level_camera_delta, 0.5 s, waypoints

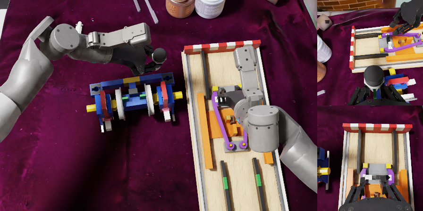R 180 986 367, -9 79 60, 99 0 16, 29. L -4 943 432, 81 58 11, 9 6 -99, 18. Camera 1113, 0 95 32, 100 0 0

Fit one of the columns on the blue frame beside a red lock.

R500500500500500500501 L520513492495495491482
